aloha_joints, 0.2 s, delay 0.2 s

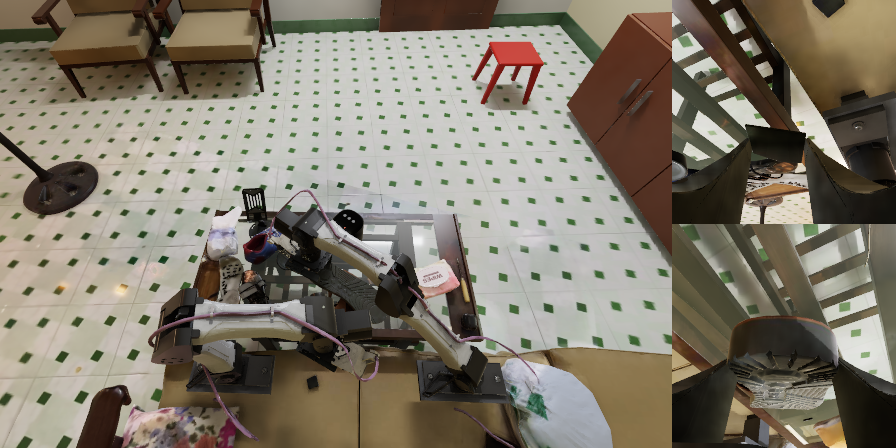R joints 56 148 148 -85 0 -9, 269 82 185, 5 8 -100, 91 -42 1, 69. L joints -81 88 68 -71 0 34, 55 86 222, 0 1 -100, -91 42 1, 40. Camera -134 7 1047, 55 3 -83, 4 -100 -2
[-1.415, 1.529, 1.194, -1.240, 0.002, 0.596, 0.45, 0.979, 2.575, 2.582, -1.484, -0.003, -0.159, 0.79]

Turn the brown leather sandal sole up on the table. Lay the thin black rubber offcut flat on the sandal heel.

[-1.415, 1.529, 1.194, -1.240, 0.002, 0.596, 0.40, 0.994, 2.647, 2.599, -1.492, 0.021, -0.136, 0.67]
